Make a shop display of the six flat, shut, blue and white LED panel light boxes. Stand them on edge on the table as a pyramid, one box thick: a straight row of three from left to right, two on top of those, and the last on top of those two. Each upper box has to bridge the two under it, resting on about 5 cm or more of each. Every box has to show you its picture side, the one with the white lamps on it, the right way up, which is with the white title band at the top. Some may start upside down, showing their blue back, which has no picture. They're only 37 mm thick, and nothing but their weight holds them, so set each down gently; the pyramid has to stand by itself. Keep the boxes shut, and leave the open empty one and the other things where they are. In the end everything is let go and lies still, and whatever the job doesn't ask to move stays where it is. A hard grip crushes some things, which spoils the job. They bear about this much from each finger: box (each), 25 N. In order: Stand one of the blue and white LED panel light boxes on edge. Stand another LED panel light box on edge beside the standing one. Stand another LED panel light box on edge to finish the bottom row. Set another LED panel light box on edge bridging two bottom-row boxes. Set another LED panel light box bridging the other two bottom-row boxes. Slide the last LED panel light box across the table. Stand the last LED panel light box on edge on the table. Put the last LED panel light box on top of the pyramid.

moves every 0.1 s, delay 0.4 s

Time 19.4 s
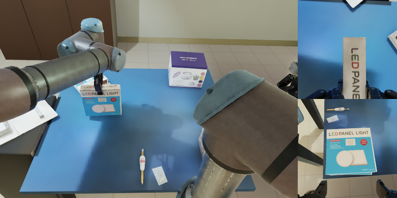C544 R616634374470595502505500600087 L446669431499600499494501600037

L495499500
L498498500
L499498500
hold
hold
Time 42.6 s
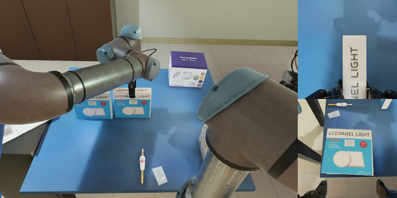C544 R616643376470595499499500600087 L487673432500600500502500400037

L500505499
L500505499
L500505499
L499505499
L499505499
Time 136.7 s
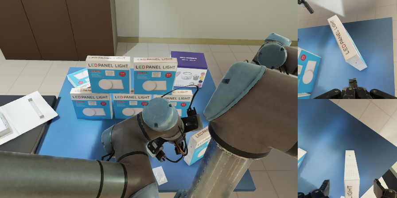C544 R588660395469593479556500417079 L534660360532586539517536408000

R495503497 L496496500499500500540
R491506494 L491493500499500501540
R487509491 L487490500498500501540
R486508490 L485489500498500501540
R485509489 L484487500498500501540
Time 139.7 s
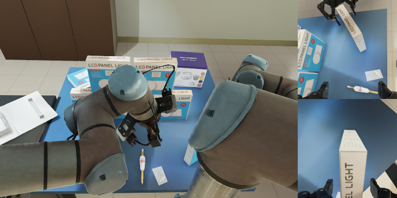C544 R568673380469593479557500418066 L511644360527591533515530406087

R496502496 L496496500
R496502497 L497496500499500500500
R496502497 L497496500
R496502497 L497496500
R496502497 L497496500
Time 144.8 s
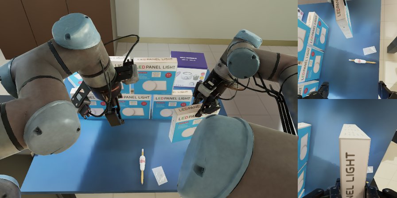C544 R546647385463593491524500403037 L479622359519595523513521403087

R497496502 L497497500
R498497501 L499498500
R499498501
hold
hold
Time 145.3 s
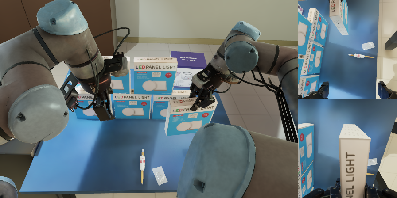C544 R543643386463593493517499401037 L475619359518596521513519403087

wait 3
R496495501
R492489502
R484478505500501500500
R478469507
R469458510500503500500
R462449513500504500500
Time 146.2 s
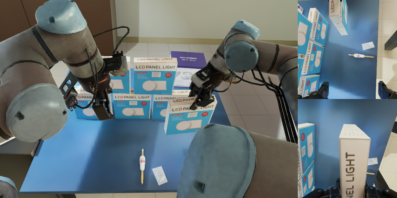C544 R542642387463593494516500401037 L475618359518596521513519403087

R457443515500504500500
R454439517500505500500
R452438519500505500500
R451438520500505500500
R450439522500504500500
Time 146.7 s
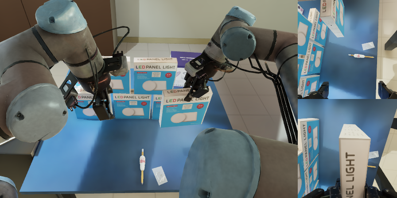C544 R535632389463593495515500401037 L475618359518596522513519403087

R449439524499504500500
R449441526499504500500
R448442528499504500500
R449445529499504500500
R450448530500504500500
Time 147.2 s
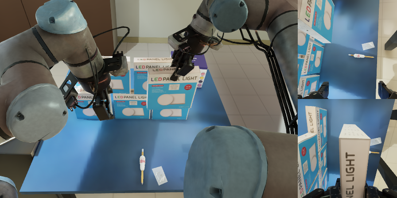C544 R521613395463593497510500400037 L475618359518596522513519403087

R454454530500504500500
R457460529500504500500
R463467526500503500500
R468473523
R475480520
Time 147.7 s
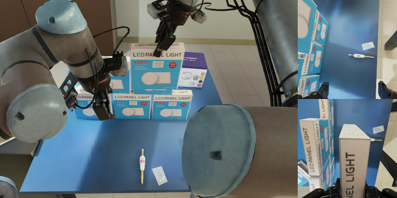C544 R506596404463593498506500400037 L475618359518596522513519403087

R479484517
R483488516
R485490516
R487492516
R487493517
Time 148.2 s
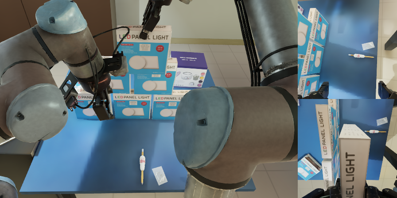C544 R495585411463593499503500400037 L475618359518596522513519403087

R488495518
R489496518
R490497519
R491498519
R493499515
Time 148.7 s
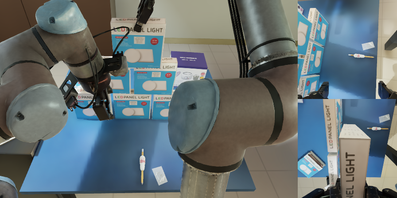C544 R491582416463593499503500400037 L475618359518596522513519403087

R494501515
R494501514
R495502513
R495502513
R496503512
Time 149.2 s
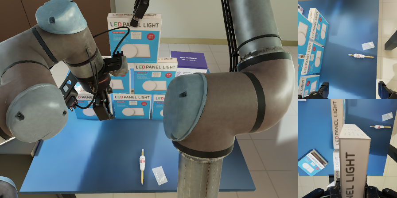C544 R488580422463593499503500400037 L475618359518596522513519403087

R496503512
R497504511
R497504510
R498504509
R498504509
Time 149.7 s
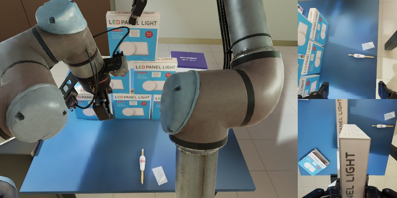C544 R486580425463593499503500400037 L475618359518596522513519403087

R498504508
R498504507
R499504507
R499504506
R499504505
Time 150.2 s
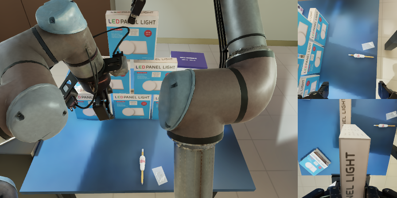C544 R485581428463593499503500400037 L475618359518596521513519403087

R499504505
R499504504
R500504504
R500504504
R500504504
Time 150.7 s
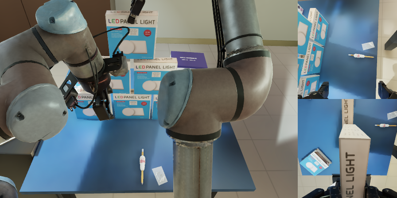C544 R485582429463593499503500400037 L475618359518596522513519403087

R500504505
R500504505
R500504505
R500504505
R500504504
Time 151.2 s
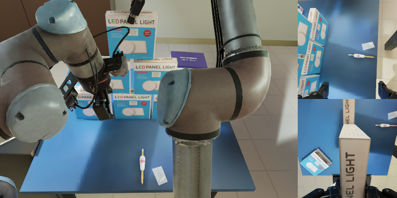C544 R485582431463593499503500400037 L475618359518596522513519403087

R500504503
R500503502
R500503502
R500503502
R500503502
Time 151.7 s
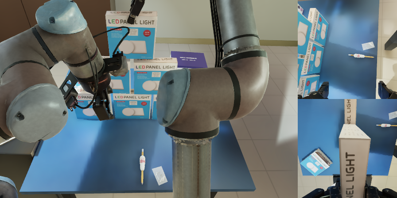C544 R485583432463593499503500400037 L475618359518596522513519403087

R501502501
R501502501
hold
hold
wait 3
R500500500
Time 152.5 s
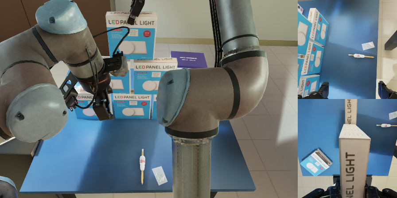C544 R485584432463593499503500400037 L475618359518596522513519403087

R500501499499500500500
R500502499
R500502499
R500503499
R499503499
R499504499
R499502499
R499501498
R499501499
R499501499
R499502499
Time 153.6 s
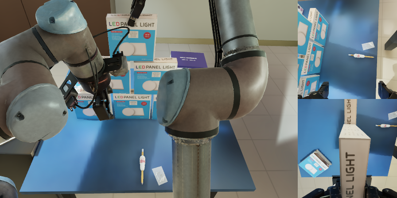C544 R485585432463593498503499400037 L475618359518596522513519403087

R500500500
hold
R500499500
hold
R500499500500500500525
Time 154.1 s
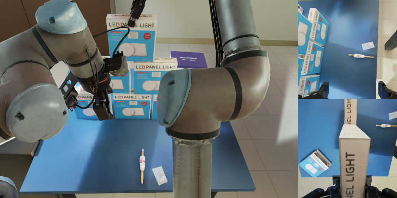C544 R485586432463593498503499400037 L475618359518596522513519403087

R500499500500500500525
R500498500500500500525
R500498500500500500525
R501494500501500501538
R503489500503500502525
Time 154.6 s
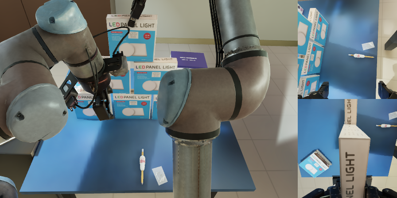C544 R485586432463593498503499400037 L475618359518596522513519403087

R505479500506500503525
R507470499509500505525
R507461495513500507513
R508456492516500508500
R507454483518500509500
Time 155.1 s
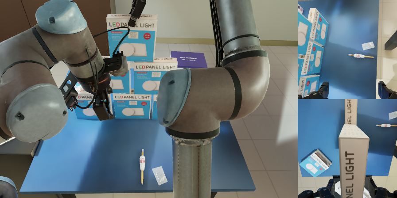C544 R485584433462593499503500400075 L475618359518596522513519403087

R506453475519500510500
R504454464519500509500
R503456456518500509500
R502462456515500507500
R501467458512500506500
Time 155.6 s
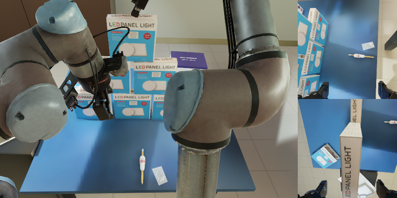C544 R487574431456589511502513401087 L475618359518596522513519403087

R501478469508500504500
R501486480505500502500
R500492488
R500496494
R500498497
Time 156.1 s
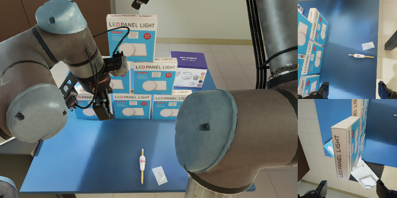C544 R488561420449582526500530405087 L475618359518596522513519403087

R500499498
hold
hold
hold
hold
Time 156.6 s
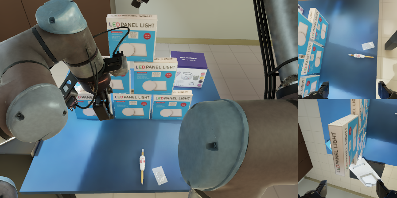C544 R488558416448580528500533406087 L475618359518596522513519403087

hold
hold
hold
hold
hold
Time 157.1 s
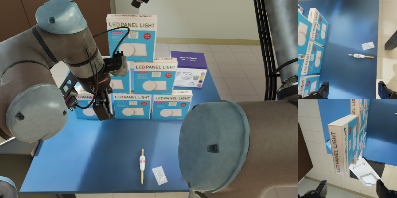C544 R488558416448580528500533406087 L475618359518596522513519403087

hold
hold
hold
hold
hold
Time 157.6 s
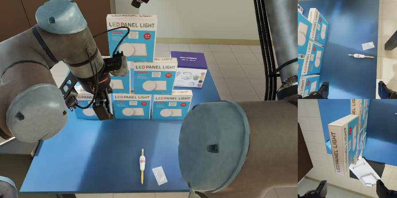C544 R488558416448580528500533406087 L475618359518596522513519403087

hold
hold
hold
hold
hold
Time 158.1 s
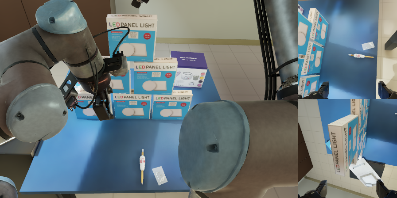C544 R488558416448580528500533406087 L475618359518596522513519403087

done
